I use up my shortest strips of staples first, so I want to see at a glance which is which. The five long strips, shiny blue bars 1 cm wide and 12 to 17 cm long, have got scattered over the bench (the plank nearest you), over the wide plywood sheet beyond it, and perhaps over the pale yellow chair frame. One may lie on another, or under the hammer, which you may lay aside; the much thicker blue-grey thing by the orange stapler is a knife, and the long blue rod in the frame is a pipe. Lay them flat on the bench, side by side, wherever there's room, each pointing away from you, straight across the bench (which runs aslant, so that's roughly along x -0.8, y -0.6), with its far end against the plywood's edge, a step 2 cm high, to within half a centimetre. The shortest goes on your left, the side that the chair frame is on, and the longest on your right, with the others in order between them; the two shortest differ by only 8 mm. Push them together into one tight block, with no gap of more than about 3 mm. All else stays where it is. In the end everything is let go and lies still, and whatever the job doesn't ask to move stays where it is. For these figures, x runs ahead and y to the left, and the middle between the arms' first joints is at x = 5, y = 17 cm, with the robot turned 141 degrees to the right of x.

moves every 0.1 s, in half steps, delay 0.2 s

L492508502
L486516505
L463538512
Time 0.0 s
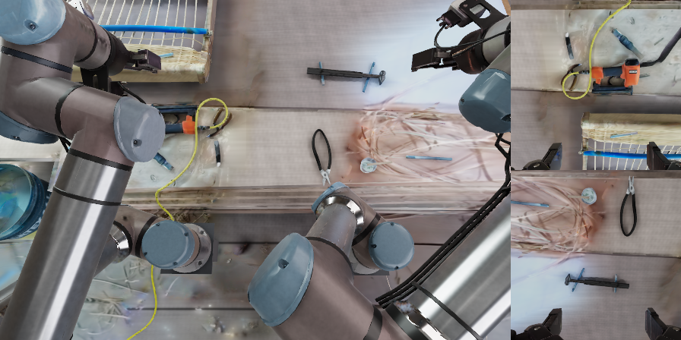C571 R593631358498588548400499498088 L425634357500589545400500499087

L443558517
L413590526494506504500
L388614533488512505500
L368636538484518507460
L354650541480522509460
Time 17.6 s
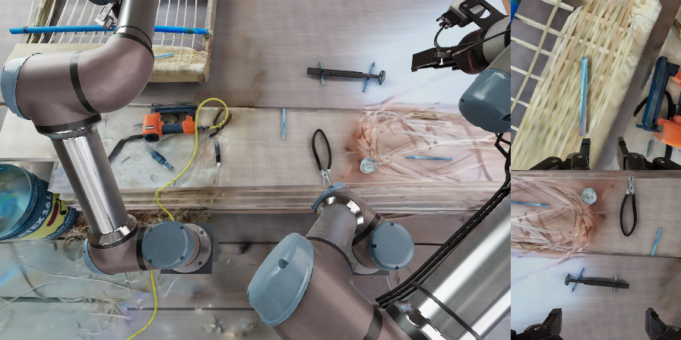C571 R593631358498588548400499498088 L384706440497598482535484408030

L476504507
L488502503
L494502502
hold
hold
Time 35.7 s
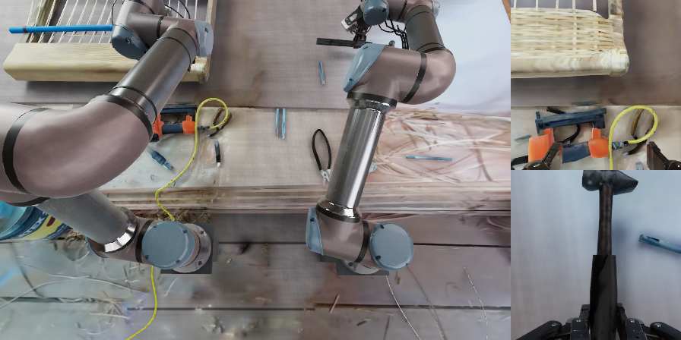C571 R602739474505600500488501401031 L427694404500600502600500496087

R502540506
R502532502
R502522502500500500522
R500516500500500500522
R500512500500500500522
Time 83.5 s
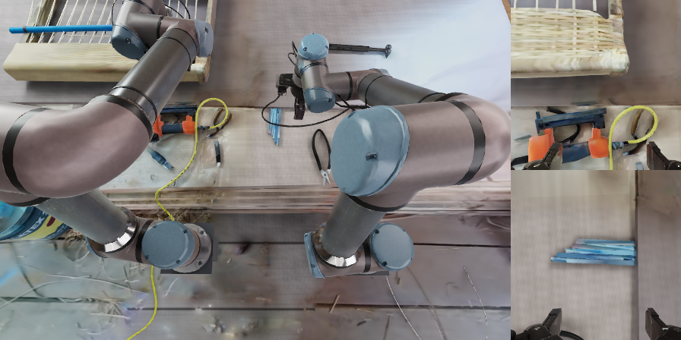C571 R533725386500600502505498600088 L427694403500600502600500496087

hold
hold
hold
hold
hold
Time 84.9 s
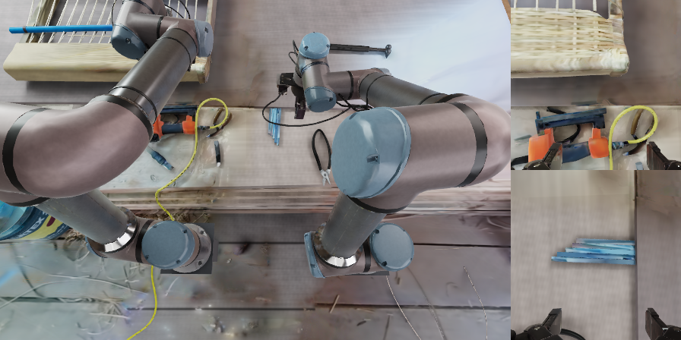C571 R533724386500600502505498600088 L427694403500600502600500496087

done
